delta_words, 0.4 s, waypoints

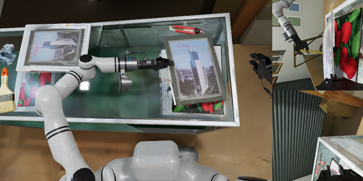R 319 729 286, -29 50 81, 17 86 -47, 27. L 29 759 299, 97 25 7, -25 97 -2, 2. Camera 849, -15 96 25, 99 15 0

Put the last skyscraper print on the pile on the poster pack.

R right 0 open 2 L right 12 down 3 near 8 cw 4 close 2
